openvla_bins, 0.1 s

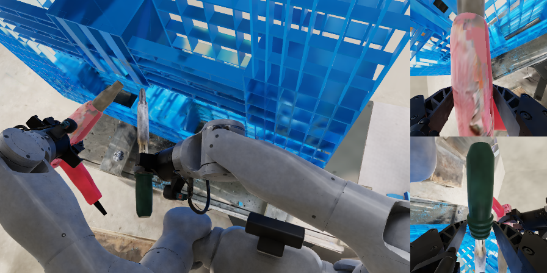R -138 78 704, -70 20 68, -71 -24 -66, 42. L -335 -1 775, 0 -20 98, 69 71 14, 53. Camera 1179, -16 -38 -91

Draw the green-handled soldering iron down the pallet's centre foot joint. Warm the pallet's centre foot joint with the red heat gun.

128 128 128 128 128 128 0 128 128 128 128 128 128 38
